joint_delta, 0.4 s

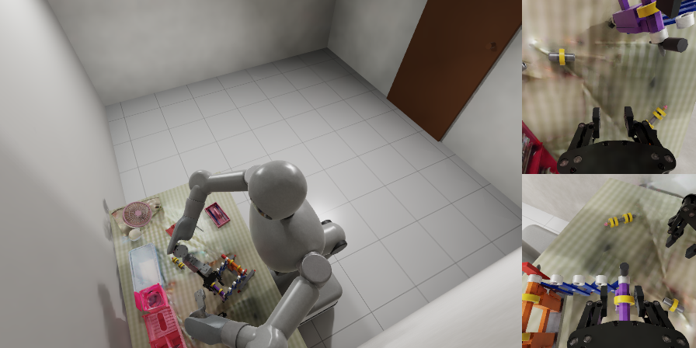R joints 71 30 -110 -69 49 -19 60, 333 -5 190, -42 72 -56, 87 49 -2, 32. L joints -93 24 130 -80 -57 35 -50, 378 128 162, -24 -14 -96, -97 -6 25, 30. Camera 327 463 1615, -26 -56 -79, -90 43 0

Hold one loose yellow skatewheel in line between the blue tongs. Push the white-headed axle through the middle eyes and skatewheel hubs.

R567566477429460576492501 L501499495485559449492501
